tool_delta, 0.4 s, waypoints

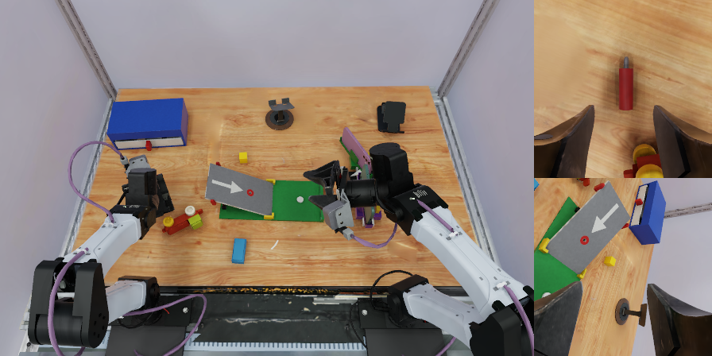R 81 721 416, -94 33 12, -24 -84 49, 59. L -329 901 474, -25 71 66, 94 0 34, 51. Camera 958, -2 85 52, 100 2 0

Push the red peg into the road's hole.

R497495505501504502501 L500500500500500500499
